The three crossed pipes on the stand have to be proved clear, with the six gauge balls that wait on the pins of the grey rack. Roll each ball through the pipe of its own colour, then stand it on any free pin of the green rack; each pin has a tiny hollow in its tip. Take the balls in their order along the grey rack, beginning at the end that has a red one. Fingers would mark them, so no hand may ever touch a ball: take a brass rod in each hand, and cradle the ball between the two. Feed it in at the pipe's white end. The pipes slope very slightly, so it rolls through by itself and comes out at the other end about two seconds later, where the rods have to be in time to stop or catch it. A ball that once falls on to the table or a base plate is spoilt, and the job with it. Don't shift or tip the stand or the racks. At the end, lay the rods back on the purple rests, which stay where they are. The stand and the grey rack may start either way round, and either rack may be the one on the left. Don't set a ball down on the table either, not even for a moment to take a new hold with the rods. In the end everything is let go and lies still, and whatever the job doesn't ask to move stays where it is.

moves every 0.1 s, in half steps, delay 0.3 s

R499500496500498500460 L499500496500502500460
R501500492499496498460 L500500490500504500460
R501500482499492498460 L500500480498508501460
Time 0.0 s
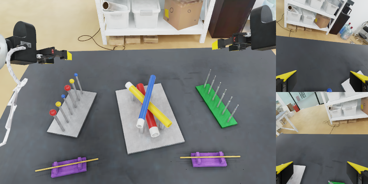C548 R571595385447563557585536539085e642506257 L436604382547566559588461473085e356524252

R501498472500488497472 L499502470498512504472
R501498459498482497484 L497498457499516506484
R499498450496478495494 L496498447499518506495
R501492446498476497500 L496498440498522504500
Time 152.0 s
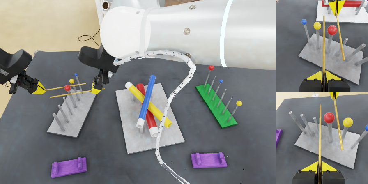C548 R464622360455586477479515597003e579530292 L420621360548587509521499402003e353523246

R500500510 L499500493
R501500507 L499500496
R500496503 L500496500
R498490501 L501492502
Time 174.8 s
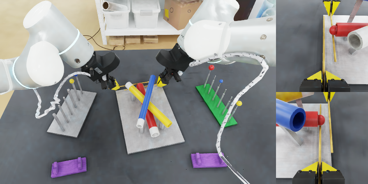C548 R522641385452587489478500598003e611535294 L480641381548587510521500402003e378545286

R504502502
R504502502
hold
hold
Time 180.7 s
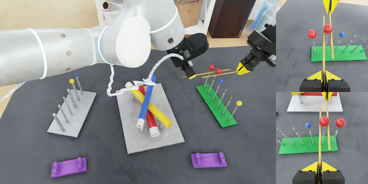C548 R591618378452587489479500598003e649522268 L548618373548587510521499402003e422541295

L501502502
R496500501
hold
hold
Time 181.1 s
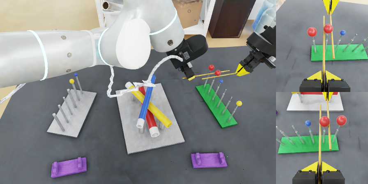C548 R592620378452587489478500598003e649523269 L548620373548587510521499402003e422541295

hold
hold
hold
hold
hold
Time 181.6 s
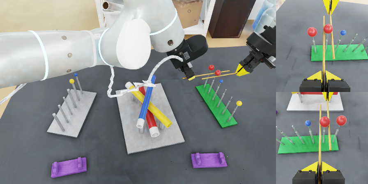C548 R591620378452587489478500598003e649523269 L548620373548587510521499402003e422541295

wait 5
L499500498
R497500500
R496502498 L497502500
R493502498 L494502499
R493502498 L493502498
R494502499 L494502499
R496500498 L494502499
L496502501
L496502501
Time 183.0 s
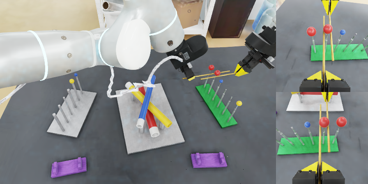C548 R590620378452587489478500598003e648523269 L548620373548587510521499402003e422541295

L496502501
hold
hold
hold
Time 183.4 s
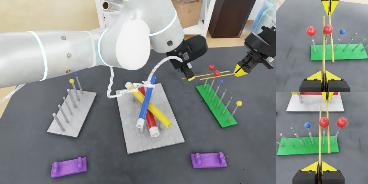C548 R590620378452587489478501598003e648523269 L548620373548587510521499402003e421541295

hold
hold
hold
hold
hold
hold
R503502500 L501500502
L503502500
L503504500
R503504500 L503504500
R503504500
R503504500
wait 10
L497500500
R502500499
hold
hold
hold
hold
hold
hold
hold
hold
hold
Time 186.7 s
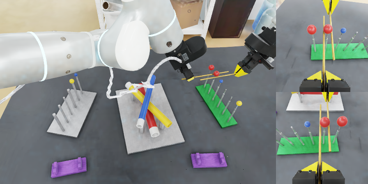C548 R590620378452587489478500598003e648523269 L548621373548587510521499402003e421542295

hold
hold
hold
R498500501 L499500498
hold
hold
hold
hold
L498500501
L498498501
hold
hold
hold
hold
hold
L500500500
R499500498 L500502500
hold
hold
hold
R500502500 L500504500
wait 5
R503502498 L500504500
R503504495 L498504504
R505506491 L499506508
R507504489 L497504512
R507502492 L497500512
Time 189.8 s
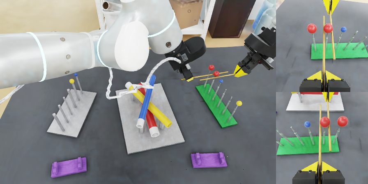C548 R590621377452587489478500598003e648523269 L547621373548587510521499402003e421542295

R505500493 L499498511
R502488499 L499484508
R500478503 L501472507
R498458504 L502452506
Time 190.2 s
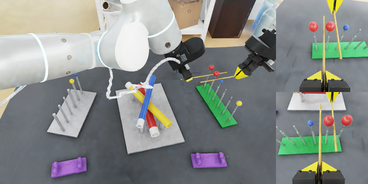C548 R590621376452587489478500598003e649522268 L547622374548587510521499402003e421542296

R499442506 L503434508
R497440505 L501436504
R495446504 L500444503
R483468498 L486468501
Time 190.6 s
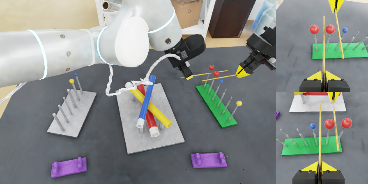C548 R591618375453587488478502598003e649521267 L547619374547588509521498402003e421541295

R472486497501498502498 L474486500502498499497
R446496496503494500498 L449494497500494500497
R428500498504492502498 L427500494500492500497
R434500496503492500498 L435498495
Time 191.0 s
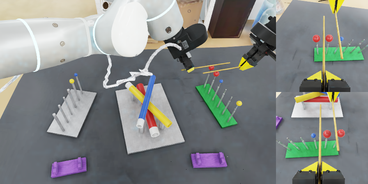C548 R589610376453587489478501598003e649519265 L546611375548587510521499402003e419537293

R434500496503494500498 L433498492498494501497
R426498500504494502498 L429498490498494501497
R424498496504492502498 L428496493500494500497
R421500496504492502498 L424498494500492500497
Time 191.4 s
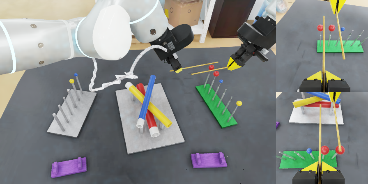C548 R579610376452587490475498597003e646519267 L535611373547587512525499403003e410534291

R420500499504492502498 L421498491500492500497
R423500499504492502498 L427498491500494500497
R422500501504492502498 L425498492500494500497
R420498502506492501498 L424498491501494502497
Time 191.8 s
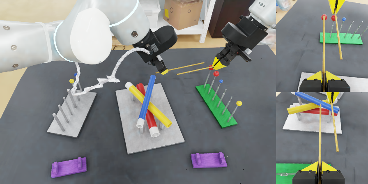C548 R566610376452587491472495596003e642519270 L522611371547587513529499404003e401530287

R424498501506492501498 L426498490501494502497
R424496501504492502498 L427496491500492500497
R424498501504492502498 L427496491500492500497
R423498502505494503498 L425498492500492500497
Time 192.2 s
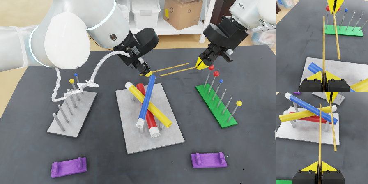C548 R552610377451587491468491594003e636519274 L509611369546587515532500405003e391527281

R420496499505494503498 L425498492500494500497
R422498498504492502498 L425498492500494500497
R423498499504492502498 L427496494500492500497
R422496501506492501498 L425496492500492500497
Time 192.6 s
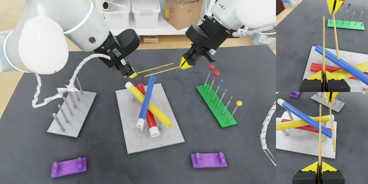C548 R538610377450586492464487593003e630520278 L496611368546587518536500407003e382524275

R422496501506492501498 L425496492500492500497
R420496499505492503498 L425496492500492500497
R422496501505494503498 L427496494500492500497
R423498499504494502498 L427496494500492500497
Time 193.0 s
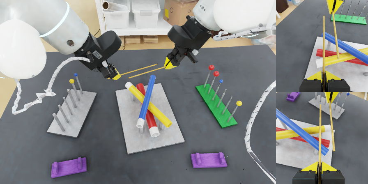C548 R524610377450586493460484590003e623521282 L483611366545587520540500408003e375522269

R422498498504492502498 L425498492500492500497
R420496499504492502498 L425498492500492500497
R422496501504494502498 L425498492499492498497
R420496502505494503498 L427496494499492498497
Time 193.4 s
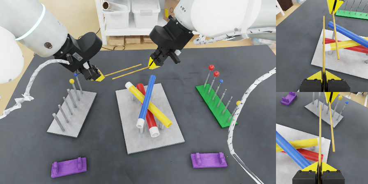C548 R510610378448585493457481588003e615522286 L469611365544587522544500410003e369520262

R420496499505492503498 L425496492500492500497
R422498498504492502498 L425496492500492500497
R422496501504494502498 L425498492500492500497
R422496501504494502498 L427498494500492500497
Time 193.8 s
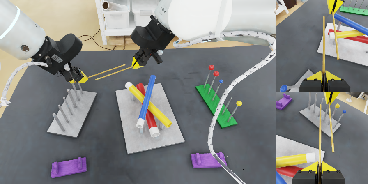C548 R496610378447585494454478586003e607524289 L456611363543587523547500412003e363518254

R420496499505492503498 L428498493500492500497
R422498501505492503498 L428498493500492500497
R429498500502494503498 L434498493500492500497
R449498500 L451498495500494500497
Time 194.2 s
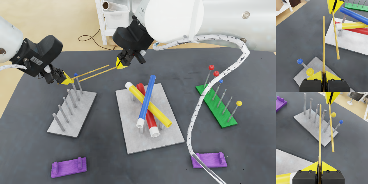C548 R483610378447584494450475583003e597527291 L443611361542587525551500414003e359516247

R459502499501496502498 L463502496
R464506500 L469506496500496500497
R468508498503498500498 L469508496
R472506497 L475506497
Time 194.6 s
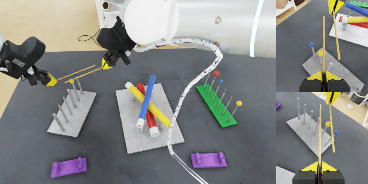C548 R471610378446584493448473581003e589531293 L432611360541587526554500416003e357515242

R478504497501498502498 L479504499500496500497
R483504501 L484502500
R486504501 L486502498
R488504501 L487502500
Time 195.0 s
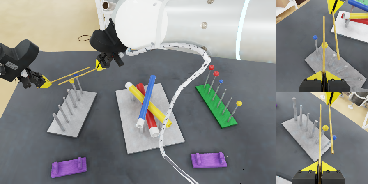C548 R466612378445583494447471580003e585533294 L428613360540587527555500416003e356515240

R490504500501498502498 L487502500
R488504501 L487504500
R490506500 L487502500
R493504501 L493500501
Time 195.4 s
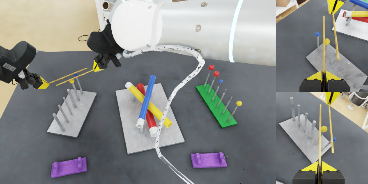C548 R464613378445583493446471579003e583534294 L426614359540588527556500417003e356515239

L496498501
hold
hold
hold
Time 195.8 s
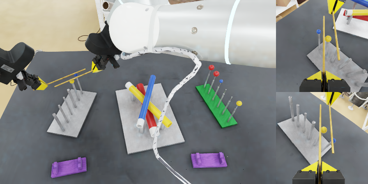C548 R463614378445583493446470579003e582535295 L424614359540588527556500417003e355515239

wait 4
R503508500 L502506499
R504516499 L502512499502500499497
R504526499 L503524498
R503534498 L503534495
R503538498 L503536495
R503538498 L503536498
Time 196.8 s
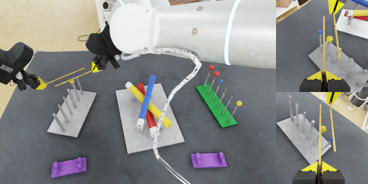C548 R463615378444583494446470579003e583535295 L424615360540587529556501417003e355516239

R503528500 L502528499
R502518503 L502520499
R498504504 L503508498
R495498504 L506500495
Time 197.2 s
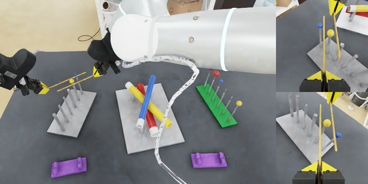C548 R463621378444583493446470579003e582538296 L424620360541587529556501417003e355517241

R494496505 L508498494
R492498503 L508498494
R494498502 L505498496
R494498499 L503498498
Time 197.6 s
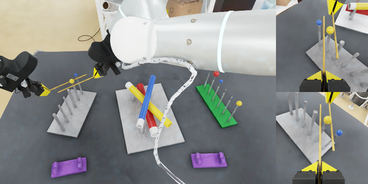C548 R462622379444583493446470579003e581539296 L424622359541587528556500417003e354518242

R497492500 L503494500
R498488501 L502492503
R498484501 L502488503
R498480501 L501482504
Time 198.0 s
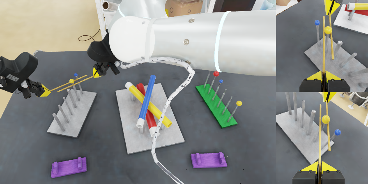C548 R462622379445583493446470579003e581539296 L424622358541587528556500417003e354518242

R498476501 L499476506
R498470504 L499474506
R498466504 L499470506
R497462502 L501466504
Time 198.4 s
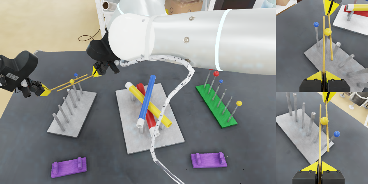C548 R462620379445583493446471579003e581539296 L425620358541587527556500417003e355517241

R498462501 L499464506
R498462501 L499464506
R500468500 L498468504
R500472500 L500474503
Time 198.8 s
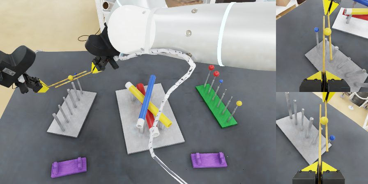C548 R462616380445583493446471579003e581537295 L425615358541587527556500417003e355516239

R499480498 L501482502
R499486498 L503488500
R499492498 L501494502
R499494498 L500500500
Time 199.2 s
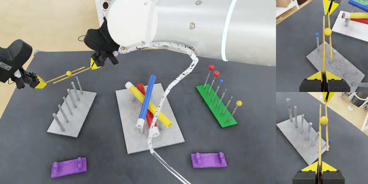C548 R462611380445583493446470579003e581535295 L425611358540587528556500417003e355514237

R499496498
R499496498
hold
hold
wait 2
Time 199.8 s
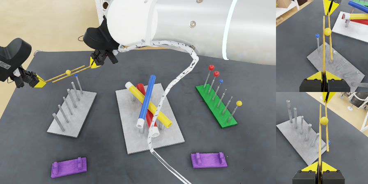C548 R461610380445583493446470579003e581535294 L425610358540587528556501417003e355514236

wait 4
R504500502 L504498502
R507500502 L508496501
R512500503 L512496503
R517502505 L518498504
R523504507 L525498506
R527504509 L526498507
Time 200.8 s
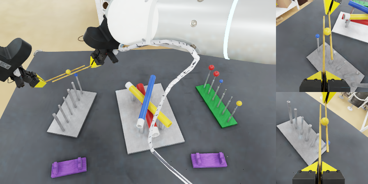C548 R462610379445583493446470579003e582535294 L425610358541587528556500417003e355514237

R534504511 L531496511
R539504510 L536496510
R544504511 L541496511
R547504511 L544496511
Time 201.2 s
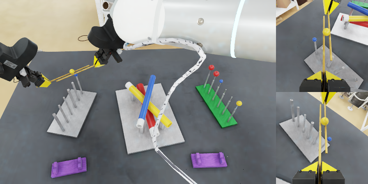C548 R466610380444583493446470579003e585534294 L429610359541587528556500417003e356514239

R547504511 L544496511
R545504513 L543496512
R544504511 L543496512
R547504511 L543496512
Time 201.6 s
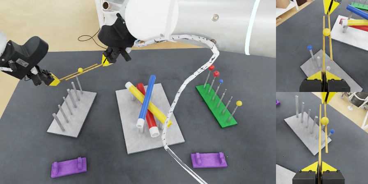C548 R473610382444583493446470579003e590533294 L437610360541587528557500418003e358515243

R547504511 L544498511
R547504511 L544498511
R547504511 L544498511
R547504511 L543498512
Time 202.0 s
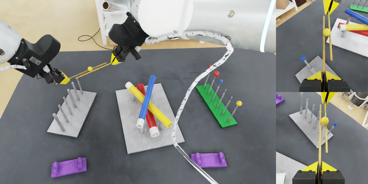C548 R481610383444583493446470579003e595532294 L444610362541587528557500418003e360516247

R547508511 L543500512
R547510511 L541504511
R546516510 L541512511
R547522511 L541518511
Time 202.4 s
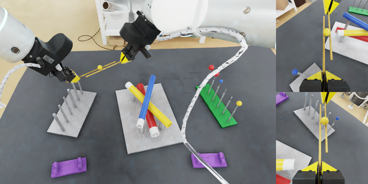C548 R489610385444583493446470578003e600531294 L452610363541587528556500417003e362517252

R547532511 L543528509
R547540511 L543534509
R543548509 L536544507
R538554506 L531552507
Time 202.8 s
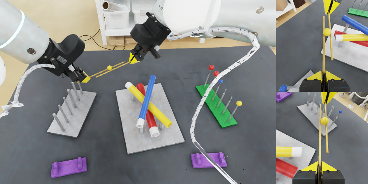C548 R496612387444583493446470578003e605532293 L460613365541587528556500417003e365519257

R531558504 L525554506
R525554503 L519552505
R518542504 L511538504
R511538501 L507530505
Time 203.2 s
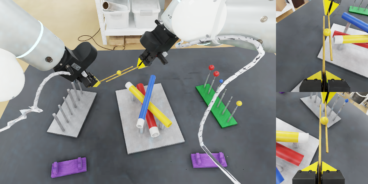C548 R503620388444583494446470579003e609534294 L467620367541587528556501417003e369522264

R507532502 L504526505
R508532501 L502526503
R507528502 L502522503
R506524501 L501518504
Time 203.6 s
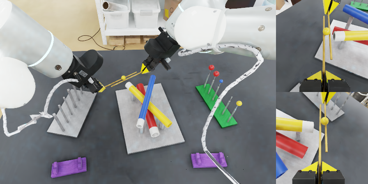C548 R506627389444583494446470579003e610537295 L469627367541587528556500417003e370526269

R503520500 L498514504
R503518500 L497514502
R503518500 L497514502
R504514502 L498510504
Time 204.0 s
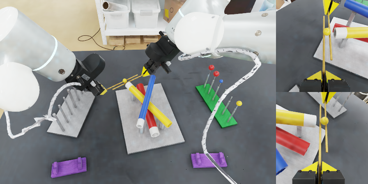C548 R507630389444583494446470579003e610538296 L470631367541587528556500417003e371527271

R502512503 L498506504
R501506504 L498502504
R500504503
hold
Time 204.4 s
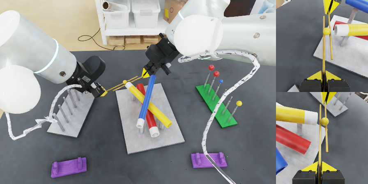C548 R507632389444583493446470579003e610539296 L470632367541587528556500417003e371528272

hold
hold
hold
hold
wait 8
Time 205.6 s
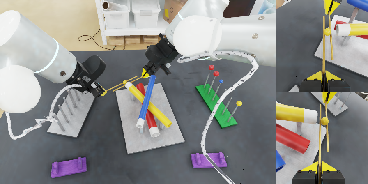C548 R507632389445583493446470579003e610540297 L470633368541587528556500417003e371528272

L502498499
R500498500
L502496499
L503494498
L505492496
L503490495
L502490493
L504490492
L503490495
L502492496
L503474498
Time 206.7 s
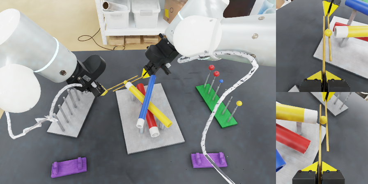C548 R507632389445583493446470579003e610540297 L471631367540587528556500417003e371528271

L505456496
L513434490
L520424480
L516448482
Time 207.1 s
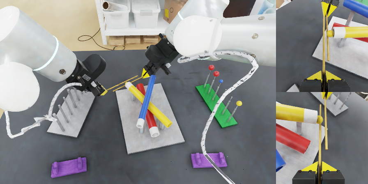C548 R507632389445583493446470579003e610540297 L471629366540587527556500417003e371526270

L525470470
L533488454
L543492438
L546494436
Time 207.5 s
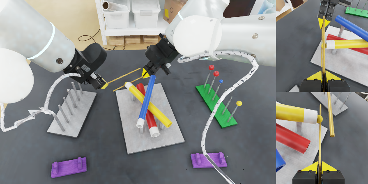C548 R507632389445583493446470579003e610540297 L473619364540587528556501417003e372520265

L545498437
L546498439
L546498439
L547498437
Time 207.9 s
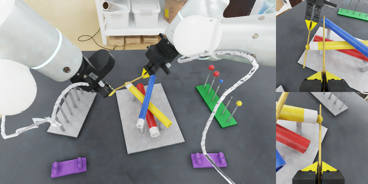C548 R507632389445583493446470579003e610539297 L481618354540587528557500418003e373517263

L546500436
L546500436
L547500437498502501497
L549500436
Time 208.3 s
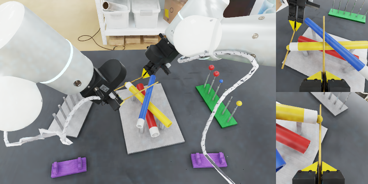C548 R507632389445583493446470579003e610539297 L489617343540587529557500418003e376514262

L549500436
L548502435
L546502436
L547502437
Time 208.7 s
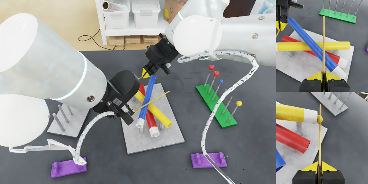C548 R507632389445583493446470579003e610539297 L498617332540587528558500418003e381511261

L541510445
L533520451
L520538467
L511544479
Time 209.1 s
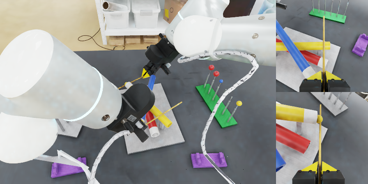C548 R507632389445583493446470579003e610539297 L506617321540587528557500418003e386508261

L504538489
L502530496
L501526502
L498526501
